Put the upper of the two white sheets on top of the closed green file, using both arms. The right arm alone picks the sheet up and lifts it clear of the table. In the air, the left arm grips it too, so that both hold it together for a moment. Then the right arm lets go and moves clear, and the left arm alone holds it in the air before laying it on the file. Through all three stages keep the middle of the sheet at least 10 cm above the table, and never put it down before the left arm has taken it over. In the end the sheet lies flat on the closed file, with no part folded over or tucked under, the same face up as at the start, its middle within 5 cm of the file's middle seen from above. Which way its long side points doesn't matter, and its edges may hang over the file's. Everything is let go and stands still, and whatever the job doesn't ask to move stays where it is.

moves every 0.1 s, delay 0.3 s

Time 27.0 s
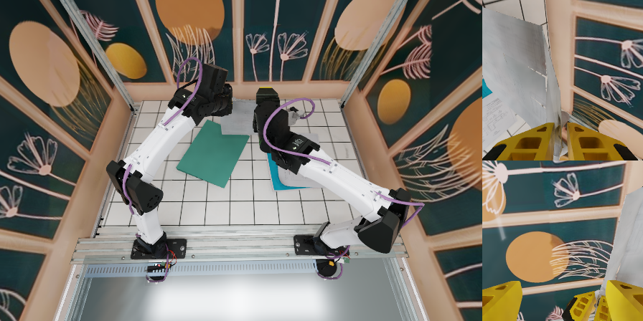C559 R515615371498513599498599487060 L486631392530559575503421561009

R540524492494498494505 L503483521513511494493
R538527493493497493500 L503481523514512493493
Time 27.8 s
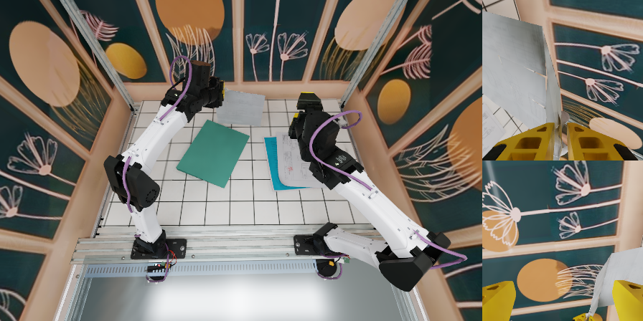C559 R544615365503511599496599489068 L480631405538547580505413549009

R501532502490497494500 L503482537520518493493
R497531503491497495500 L503476536522518493493
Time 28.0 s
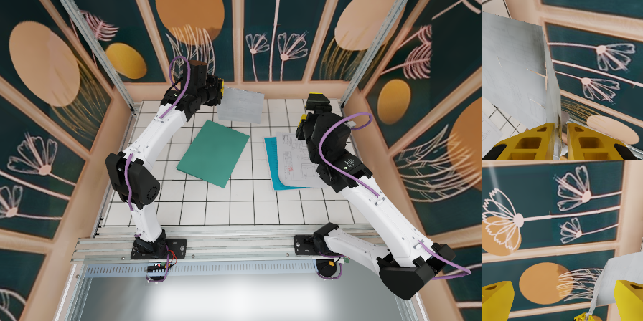C559 R548615364503511599496599489072 L479632410541544580506411545009

R497530503491498495500 L506471534524519493493
R498529503491498495500 L506465529524519493493
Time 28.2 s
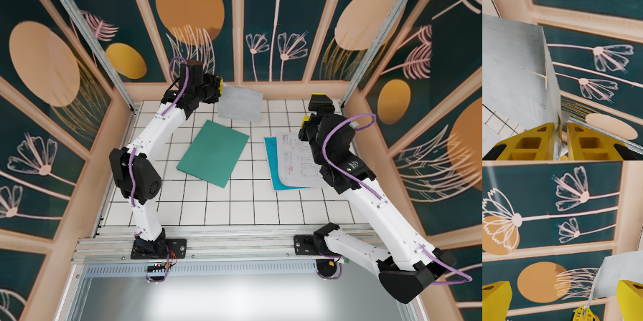C559 R549616363502511599497599489073 L477635416546540580507409541009

R498528503491498495500 L505462524523519493493
R498528503492498495500 L502467510518517495493
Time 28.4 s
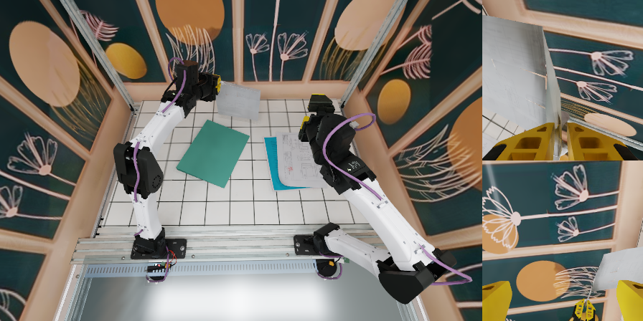C559 R549616363501512599498599488073 L475638422551535579507407537009

R499527503492499495500 L499475498512515498493
R499527503492499495500 L497486480504513501493
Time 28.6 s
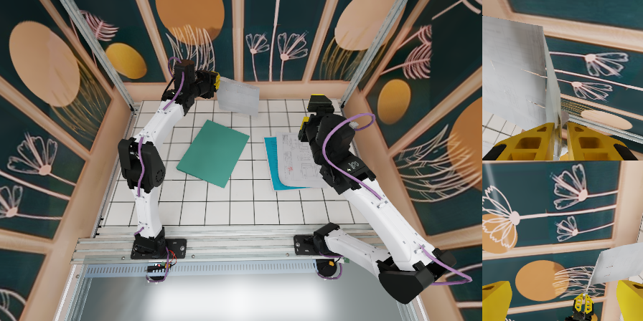C559 R549616363501512599498599488073 L474638428556529578507405530009

R499526503492499496500 L495494468497511503493
R499526503492499496500 L496497466495509503493
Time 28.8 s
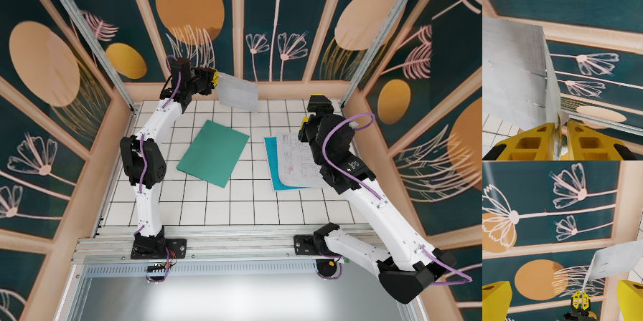C559 R549617363500513599498599487073 L472637431560525576507404526009

R499526503492499496500 L494491458493508503493
R499526503492499496500 L493483454494507503493
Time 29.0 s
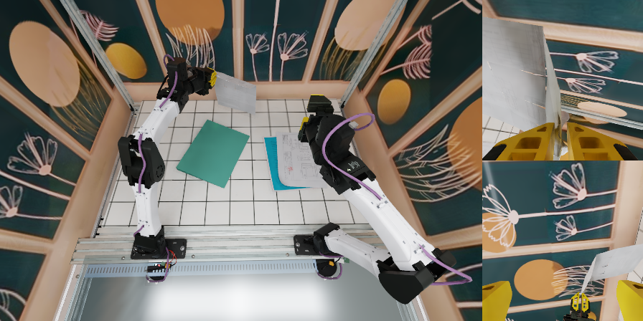C559 R549617363500513599498599487073 L470639430562526574509404526009

R499526503492499496500 L492484453493506503493
R499524503493499496500 L491489453493506503493
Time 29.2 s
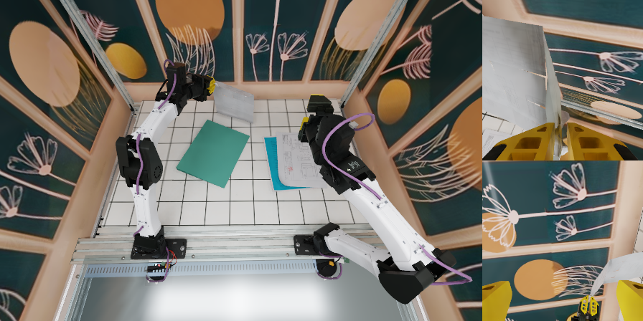C559 R549617363500513599498599487073 L469645427563534570513407533009

R500518503495500497500 L490497454493505503493
R499511503497500498500 L492501457493505502493
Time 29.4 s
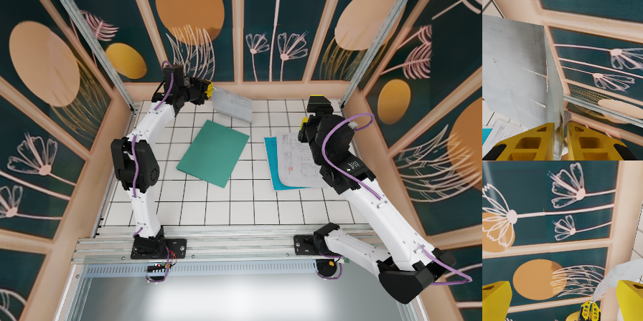C559 R549618363500514599499599486073 L467646422562539568516409538009

R499506503 L492503458496505501493
R500505502 L492503459499505500493
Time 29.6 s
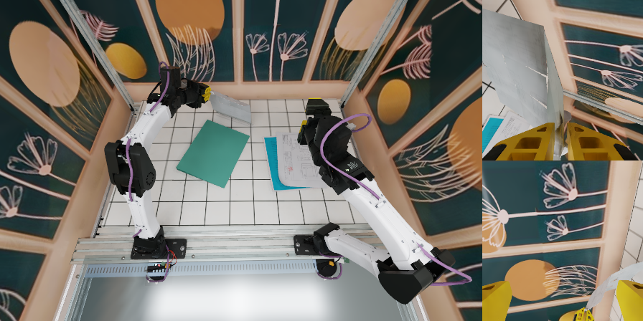C559 R549621363500517599500599483073 L464648416561545565519412543009

R500505502 L493499462501505499493
R500505502 L494496466505505497493
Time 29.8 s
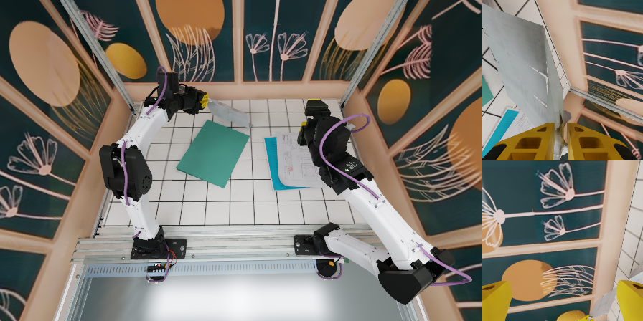C559 R549622363500518598501598482073 L462652411560551562521415549009

R499505503 L495495469509505495493
R500505503 L497493473511505495493
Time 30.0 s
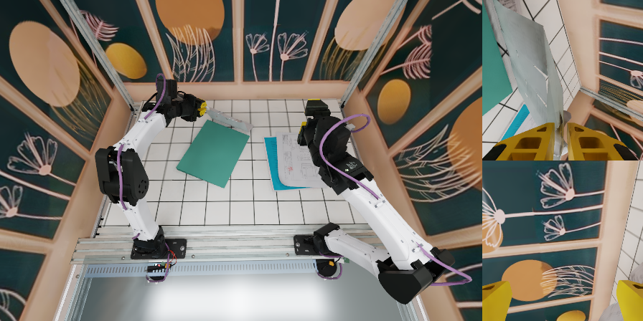C559 R549622363500518598501598482073 L459658405559556559523419554009

R500505503 L497492475512505495493
R499505502 L497490477514505495493
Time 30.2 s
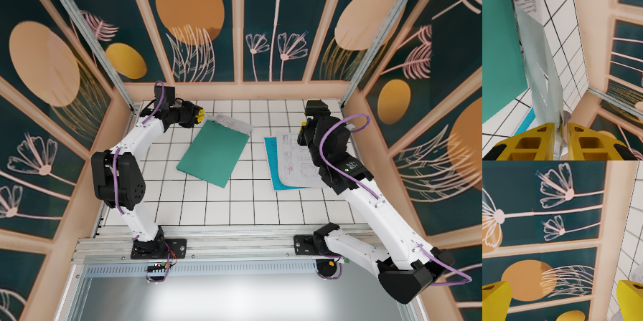C559 R549622363500518598501598482073 L457663400558558557524421556009

R499505502 L498488479514505494493
R499505502 L498490478514505494493
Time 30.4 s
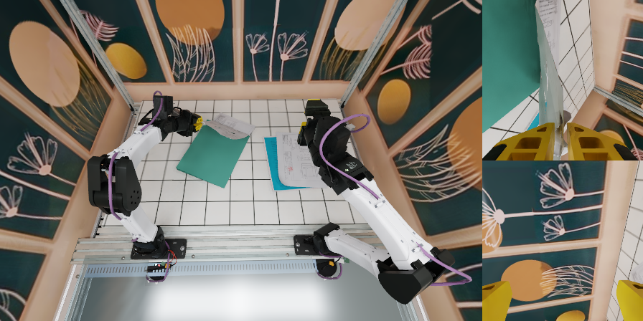C559 R549622363500518598501598482073 L455668394558558556523421557009

R499504502 L498492478515505494493
R499504502 L500487482514505495493
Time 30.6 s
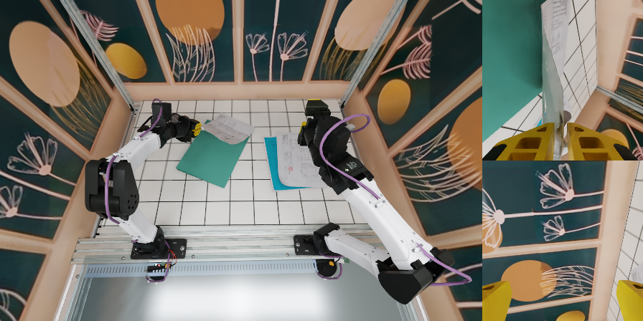C559 R549622363500518598501598482073 L453672390558558557523421557009

R499504502 L499489482514505495493
R499504502 L498489482515506495493
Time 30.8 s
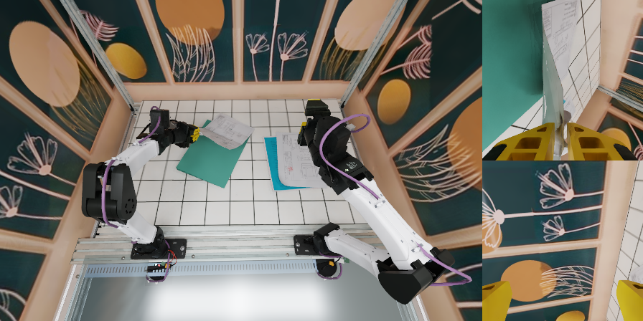C559 R549622363500518598501598482073 L451677385559556558522420555009

R499504502 L496496476515506495493
R499504502 L496499475514506495493
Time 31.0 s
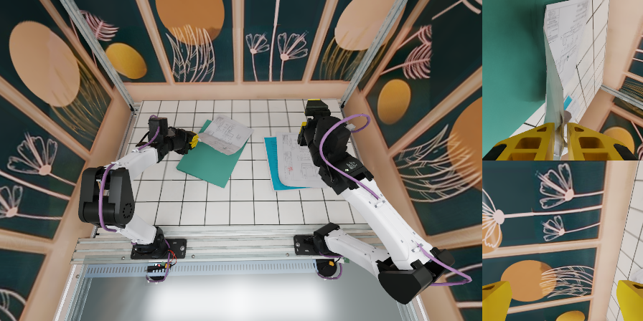C559 R549622363500518598501598482073 L449680382559556558522419555009

R499504502 L498496479514506495493
R499503502 L500493483514506496493
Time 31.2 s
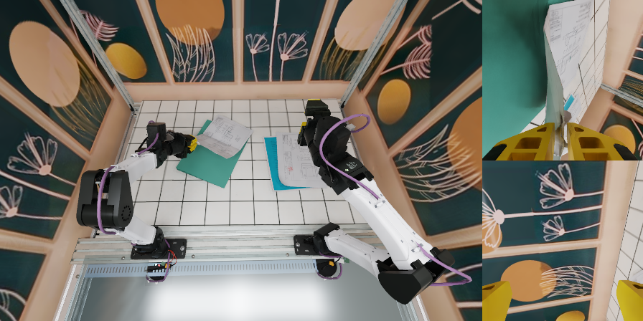C559 R549622363500518598501598482073 L448683379559554560521418553009

R499502501 L501490487514506496493
L502490488514506496493
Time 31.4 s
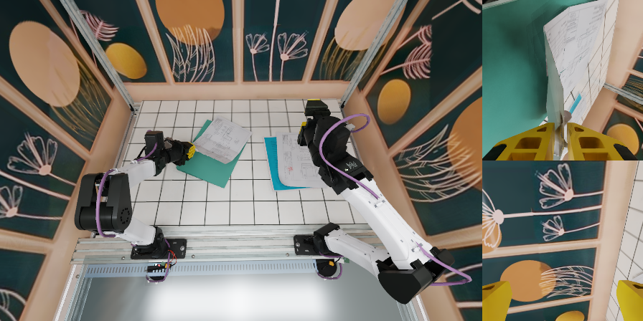C559 R549622363500519598501598481073 L445688374560554560520418553009

L502490489513505496493
L502492489511505497493
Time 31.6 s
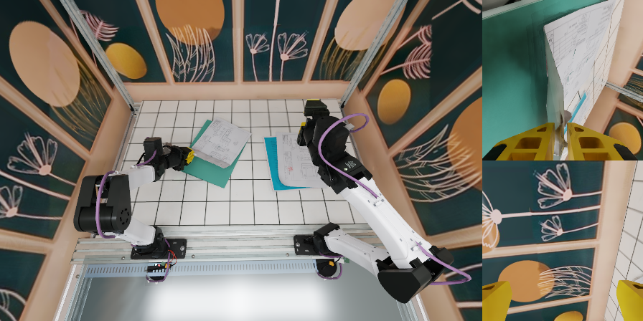C559 R549623364500519598502598481073 L444693370560552560520417552009

L502494489509505497493
L502497489506505497493
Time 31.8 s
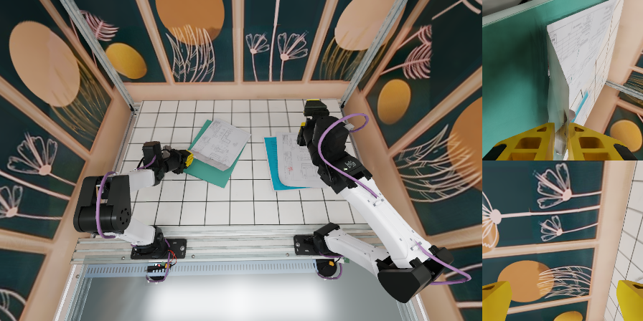C559 R549623364500519598502598481073 L443693368561550562520415550009

L502497490505504497493
L503498491503504497493
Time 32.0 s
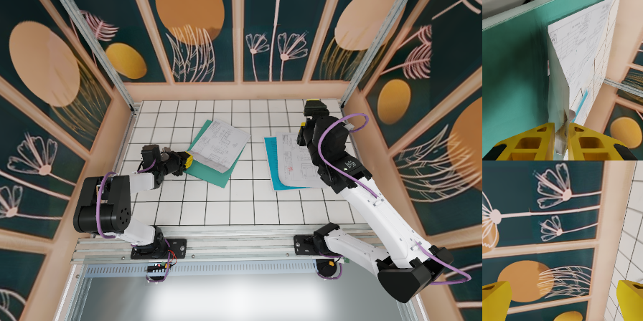C559 R549623364500519598502598481073 L442694367561548563520414546009

L504497493502504497530
L505496494501503497530
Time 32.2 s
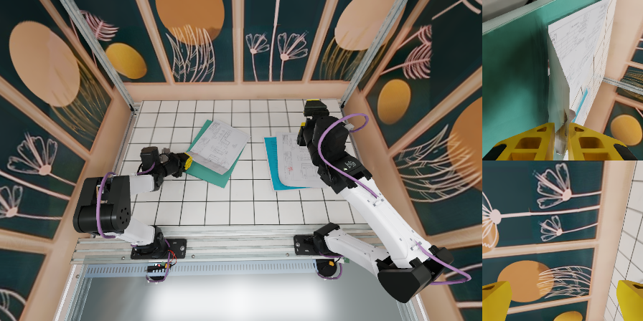C559 R549623364500519598502598481073 L442695366562546564520412544009

L505496495501503497522
L506495495502504497500
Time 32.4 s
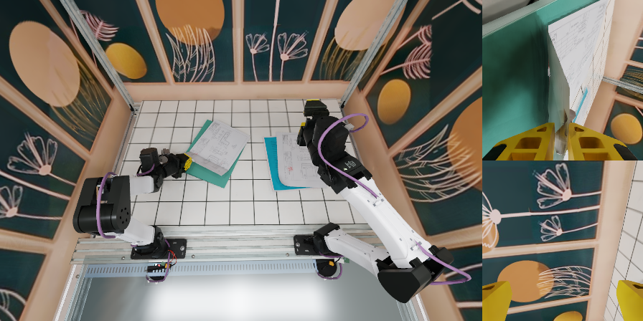C559 R549623364500519598502598481073 L441695365562545564520412543015

L506494496502504497500
L506494496502504497500
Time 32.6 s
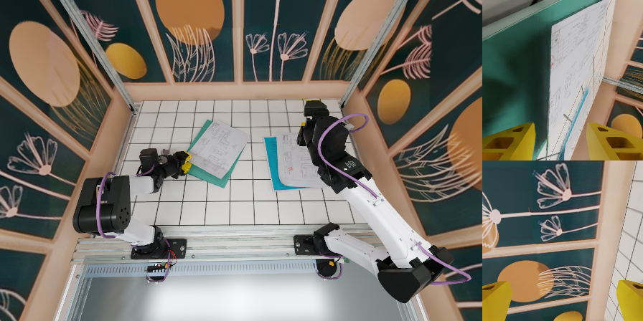C559 R549623364500519598502598481073 L441695365562546564520412543037

L504493493502504497500
L502492489502504497500
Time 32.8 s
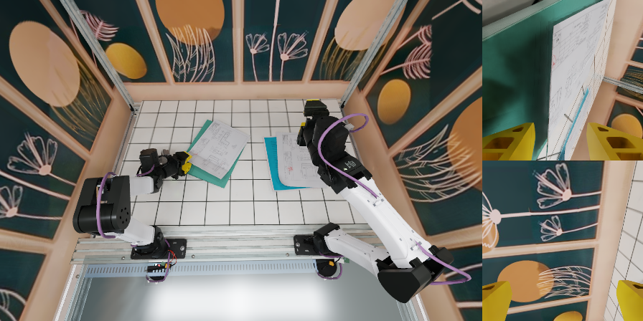C559 R549623364500519598502598481073 L441695365562546564520412543037

L498489479502504497500
L496484471503504497500
L497472469504505497511
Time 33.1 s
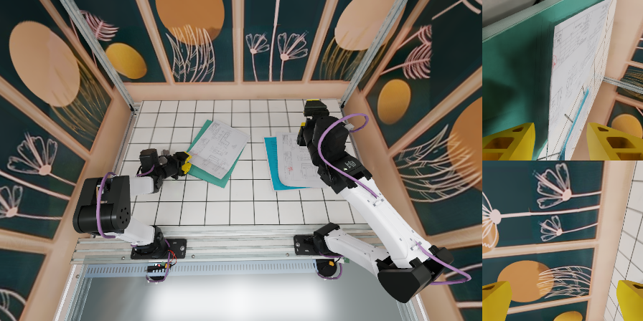C559 R549623364500519598502598481073 L441696365561546564520412544037

L499464472504506497511
L504471479502507497507
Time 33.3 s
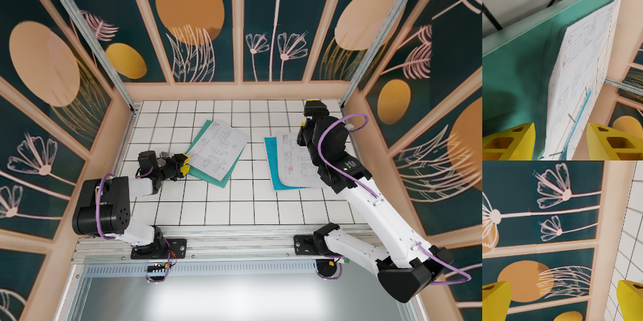C559 R549623364500519598502598481073 L439696362560547564520413545037

L507474483500507496513
L509475488499507496513
